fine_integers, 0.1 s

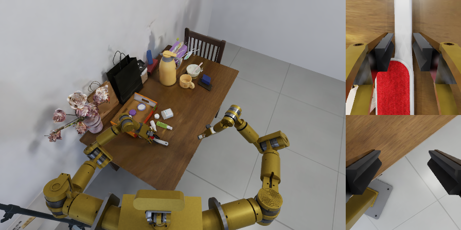R 496 -245 135, 25 18 -95, 42 -91 -6, 64. L 509 88 28, 5 -46 -89, -94 29 -20, 27. Camera -124 -40 1334, 55 1 -83, 3 -100 1
49571,-24530,13465,-29205,-6298,-4359,6356,50897,8775,2801,16397,-23290,6117,2715

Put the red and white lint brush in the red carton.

49581,-24540,13459,-29206,-6296,-4363,6426,50692,8691,3296,16398,-23295,6099,1146
